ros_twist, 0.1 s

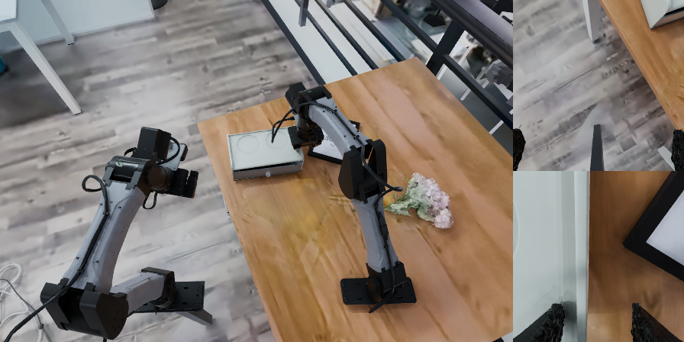R 449 -127 89, 6 -4 -100, 16 -99 5, 45. L 256 245 221, 40 -9 -91, -22 -98 1, 94. Camera -143 29 952, 51 0 -86, -2 -100 -2

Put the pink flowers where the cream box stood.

right_twist: {linear: {x: -0.043, y: -0.070, z: 0.021}, angular: {x: -0.08, y: -0.07, z: 0.48}}
right_gripper: {position: 0.046}
left_twist: {linear: {x: 0.000, y: 0.000, z: 0.000}, angular: {x: 0.00, y: 0.00, z: 0.00}}
left_gripper: {position: 0.094}
